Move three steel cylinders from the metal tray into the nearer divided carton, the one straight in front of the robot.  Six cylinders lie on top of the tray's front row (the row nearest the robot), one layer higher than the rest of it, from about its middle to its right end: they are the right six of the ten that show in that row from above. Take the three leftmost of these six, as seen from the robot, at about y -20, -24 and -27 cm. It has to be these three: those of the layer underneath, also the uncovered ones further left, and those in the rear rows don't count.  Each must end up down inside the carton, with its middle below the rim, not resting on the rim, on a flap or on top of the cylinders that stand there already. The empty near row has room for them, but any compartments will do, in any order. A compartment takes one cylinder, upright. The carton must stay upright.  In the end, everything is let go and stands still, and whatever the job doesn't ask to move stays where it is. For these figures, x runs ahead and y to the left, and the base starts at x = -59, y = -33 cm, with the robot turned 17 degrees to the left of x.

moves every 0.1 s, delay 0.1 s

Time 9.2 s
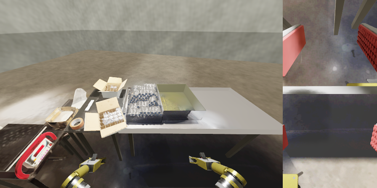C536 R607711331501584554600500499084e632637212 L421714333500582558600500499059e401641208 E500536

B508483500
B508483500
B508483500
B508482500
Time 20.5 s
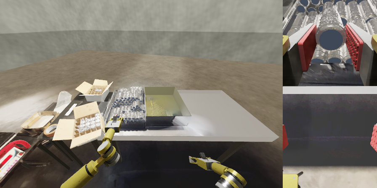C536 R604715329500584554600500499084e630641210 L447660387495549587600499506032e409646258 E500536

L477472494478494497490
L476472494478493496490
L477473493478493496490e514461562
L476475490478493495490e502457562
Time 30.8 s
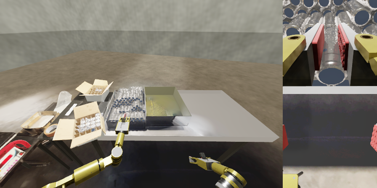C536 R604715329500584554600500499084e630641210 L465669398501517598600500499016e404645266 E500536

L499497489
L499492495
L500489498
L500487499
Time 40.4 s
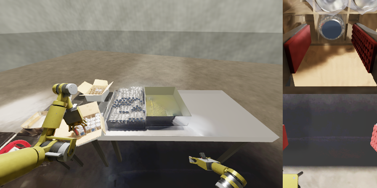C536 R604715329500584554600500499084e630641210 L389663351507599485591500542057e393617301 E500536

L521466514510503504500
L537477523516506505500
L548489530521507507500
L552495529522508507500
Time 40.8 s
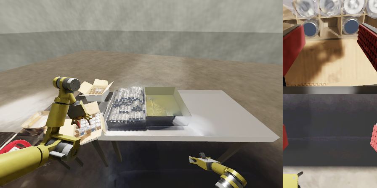C536 R604715329500584554600500499084e630641210 L402653361498600508593499536060e399618301 E500536

L552496528521508507500e513519485
L550498525521508507500e504519484
L548500522522508507500
L546503517522508506500
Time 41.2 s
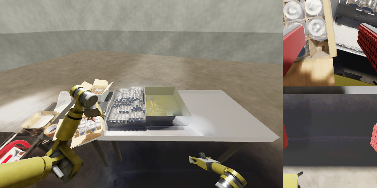C536 R604715329500584554600500499084e630641210 L423651373491591541597498525060e404626293 E500536

L545505514522508506500
L542508509522507505500e487523473
L540511505521507504500e484524469
L538513502522508504500
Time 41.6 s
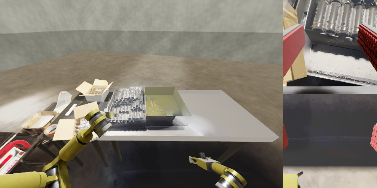C536 R604715329500584554600500499084e630641210 L442652378491571570599498515060e402637281 E500536

L536515499522508503500
L535517497521508504500e494523452
L535517498521507504500e501521451
L535520499519505502500
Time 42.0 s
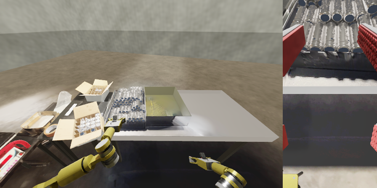C536 R604715329500584554600500499084e630641210 L457657379498543590600498503060e398645266 E500536

L533518503518505503500
L529516507514503503500e518504485
L526516510511501502500e528503487
L518513508506499500500
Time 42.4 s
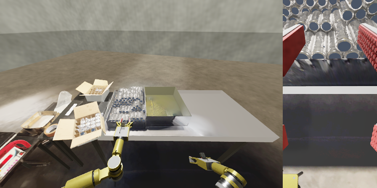C536 R604715329500584554600500499084e630641210 L470664382501521598600500499060e402647260 E500536

L512508506504500500500
L506502503
Le505501493
Le505501492
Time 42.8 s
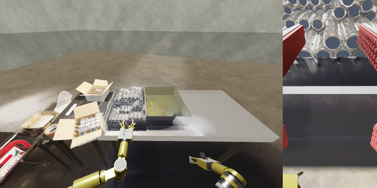C536 R605715329500584554600500499084e630641210 L473665384501517599600501499060e407647259 E500536

hold
hold
hold
L500498511500500500460
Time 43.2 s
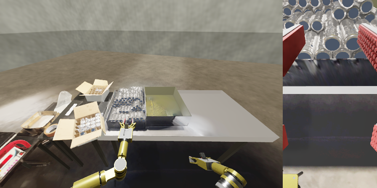C536 R604715329500584554600500499084e630641210 L473666384501517598600501499060e408647259 E500536

L501497522500500500460
L501496532500500500467
L501497537500500500487e512490522
L500501533e510490520
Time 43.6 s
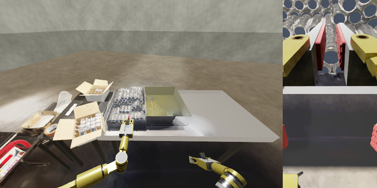C536 R604715329500584554600500499084e630641210 L473666395501518598600501499012e410645265 E500536

L500506526
L500509514
L500509505
L500509500
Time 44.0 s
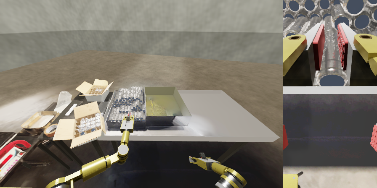C536 R604715329500584554600500499084e630641210 L473669402501518598600501499015e412642271 E500536

L500508499
L500504493
L501501486
L500502483
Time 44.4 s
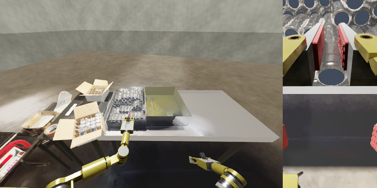C536 R605715329500584554600500499084e630641210 L473669400501517599600500499016e412642269 E500536

L500502483
L500498489
L500493495
L500488498
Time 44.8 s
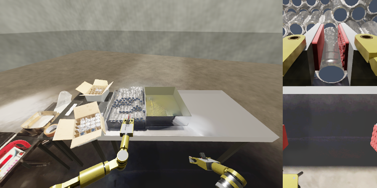C536 R604715329500584554600500499084e630641210 L473668395501517598600501499016e411644266 E500536

L500487499
L500493499
hold
hold
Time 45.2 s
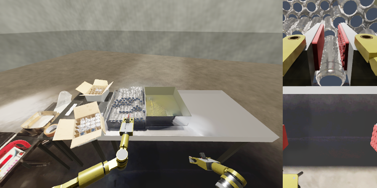C536 R604715329500584554600500499084e630641210 L474665395501517598600500499016e411645265 E500536

hold
hold
L500499493500500500539
L500499486500500500539
L500506486500500500529
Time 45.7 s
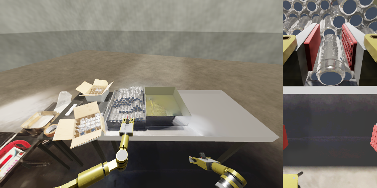C536 R604715329500584554600500499084e630641210 L473665392501518598600500499045e410645263 E500536

L500512488500500500510
L500517494
L501519500
L500516502
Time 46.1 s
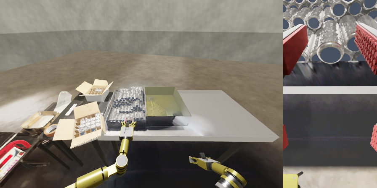C536 R604715329500584554600500499084e630641210 L473672389501518598600500499054e410646261 E500536

L500511503
L500506502e504500498
Le503501496
hold
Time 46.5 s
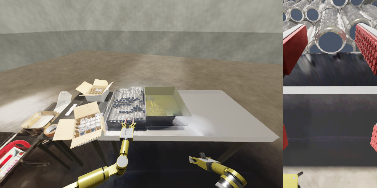C536 R604715329500584554600500499084e630641210 L473675390501517598600501499054e411646262 E500536

hold
hold
L500499500500500500460
L500499500499500500460
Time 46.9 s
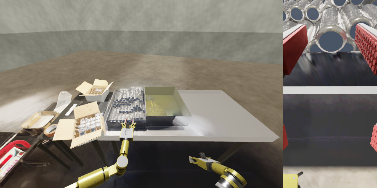C536 R604715329500584554600500499084e630641210 L473675390501517598600501499044e411646262 E500536

L500500500500500500460
L500500500500500499469
L500500500500500500469
L500500500500500500469
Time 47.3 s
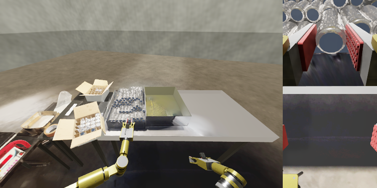C536 R604715329500584554600500499084e630641210 L473674390501517598600501499033e411646260 E500536

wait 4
L500489500496500500490
L500478500492500500490
L500469500489500499490
L500464500487500499490
L499463499486499497490
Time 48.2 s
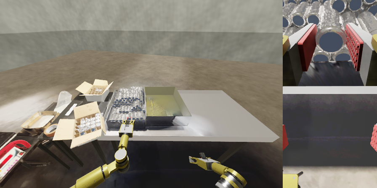C536 R604715329500584554600500499084e630641210 L473665389501534594600503498033e415645260 E500536

L497462499486499497490e514488526
L484465496484497497490e508485536
L473467495483495498490
L460473491480493497490
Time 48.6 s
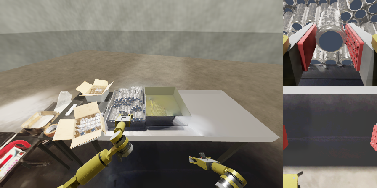C536 R605715329500584554600500499084e630641210 L466652387497557582600501503033e421640269 E500536

L452477488479492497490e507475541
L449479487480491496490e497471547
L448480487480491497490
L450484484480491496490
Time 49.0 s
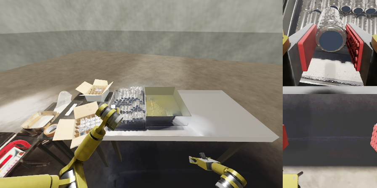C536 R604715329500584554600500499084e630641210 L444645380491581558599500516033e423629285 E500536

L451487482480491494490e486467540
L452493480479490494490e476470538
L450494479480490495490
L454498476480491493490
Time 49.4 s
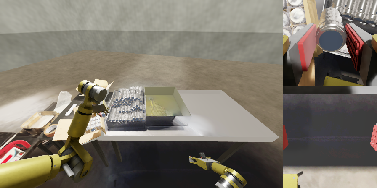C536 R605715329500584554600500499084e630641210 L424643371492596529596499529033e418617299 E500536

L456501475480491492490e469478521
L460502477482491493490e465482518
L461501479484493495490
L467504483487496496490
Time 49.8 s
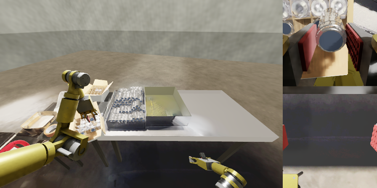C536 R604715329500584554600500499084e630641210 L407644360500600501591499541033e407610306 E500536

L472507487490498496490
L480506491494499497490
L486504495496499498490e482499501
L493502498e487499501
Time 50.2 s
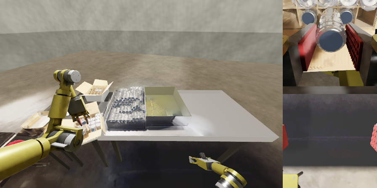C536 R604715329500584554600500499084e630641210 L398647356506599490591499542033e400607308 E500536

L496500499
L500500500
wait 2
L500503500499500500490
L501506500497500499490
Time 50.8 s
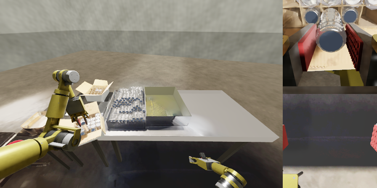C536 R604715329500584554600500499084e630641210 L397647356505599489590500543033e398607308 E500536

L501507500497500499490
L500508500497500499490
L500509500
L500509500
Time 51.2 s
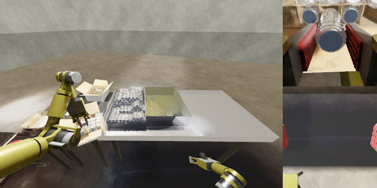C536 R604715329500584554600500499084e630641210 L398651355507599484590501543033e397607308 E500536

L500506500e493504497
L500506500e492504497
L499508499
L499505499
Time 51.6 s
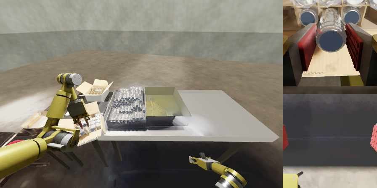C536 R604715329500584554600500499084e630641210 L398654356507599485591500543033e395608307 E500536

L500506500
L500508501
L500506500
L500506500
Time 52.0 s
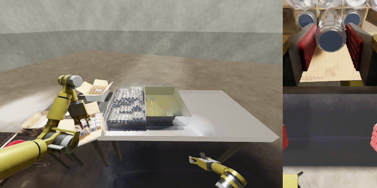C536 R604715329500584554600500499084e630641210 L398656356507599485590500543033e395610306 E500536

L500508500
L500505499
L500506500e493504497
L500508500e493505497
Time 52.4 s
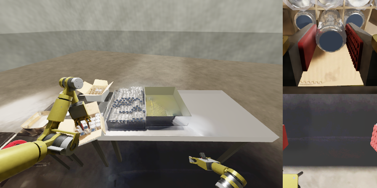C536 R604715329500584554600500499084e630641210 L398659356507599485590500543032e395611305 E500536

L499505500
L500506500
L500508500
L499506500
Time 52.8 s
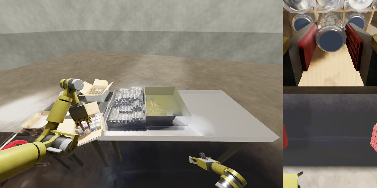C536 R604715329500584554600500499084e630641210 L398662356507599485590500543032e393612304 E500536

L500506500
L500508500
L500506500
L500506500
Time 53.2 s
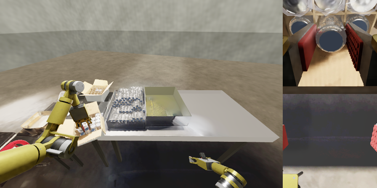C536 R604715329500584554600500499084e630641210 L398665355507599484590500543032e393614304 E500536

L500507500
L500505499
hold
hold
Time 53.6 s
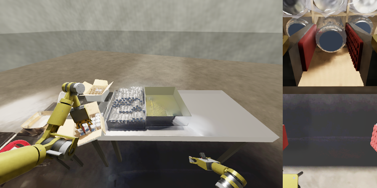C536 R604715329500584554600500499084e630641210 L398667355507598484590500543032e393615303 E500536

hold
L500499501500500500514
L500499500500500500513
L500499500500500500513
L500500500500500500507
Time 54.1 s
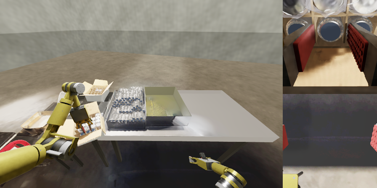C536 R604715329500584554600500499084e630641210 L398667356507599485590500543043e393615303 E500536

hold
hold
L500486500500500500527
L500474500501500500527
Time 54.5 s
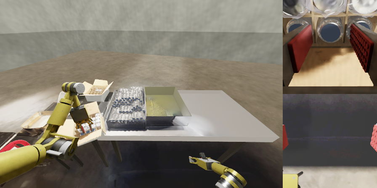C536 R604715329500584554600500499084e630641210 L397665355507599484590501543050e393614303 E500536

L501462499507499503520
L502454496513500505505
L504461496514500506500
L504470495513500506500
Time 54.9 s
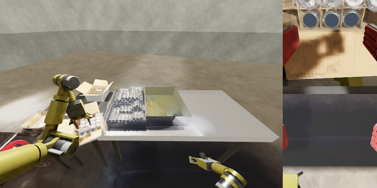C536 R604715329500584554600500499084e630641210 L398647354500600499590500543070e396614304 E500536

L503480496510501504500
L502487498507500502500
L501494499e495501499
L501499500e494500500
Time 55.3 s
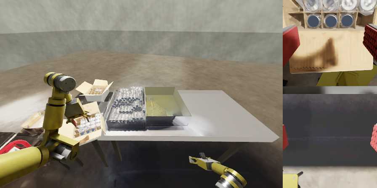C536 R604715329500584554600500499084e630641210 L399641353497599510590499543070e397615303 E500536

hold
hold
hold
hold
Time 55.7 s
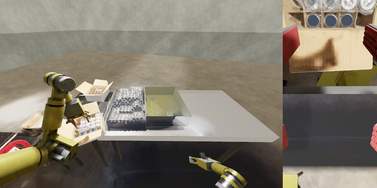C536 R604715329500584554600500499084e630641210 L399641353496599510590499543070e396615303 E500536

hold
hold
hold
hold
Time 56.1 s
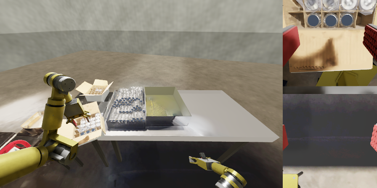C536 R604715329500584554600500499084e630641210 L399641353496599510590499543070e396615303 E500536

hold
hold
hold
hold
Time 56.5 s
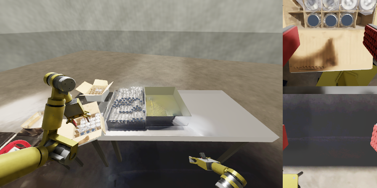C536 R604715329500584554600500499084e630641210 L399641353496599510590499543070e396615303 E500536

hold
hold
hold
hold
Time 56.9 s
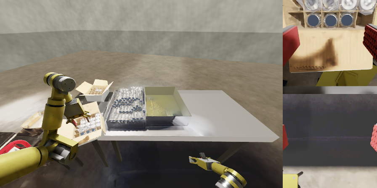C536 R604715329500584554600500499084e630641210 L399641353496599510590499543070e396615303 E500536

done
